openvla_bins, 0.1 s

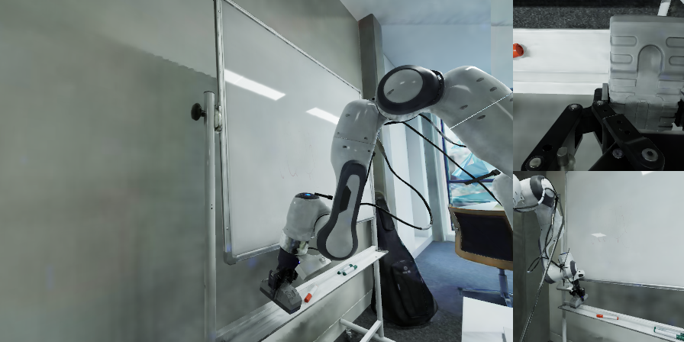R 77 400 707, -22 96 19, -74 -3 -68, 58. Camera 439, -3 -100 8

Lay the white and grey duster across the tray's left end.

120 128 121 128 128 128 52
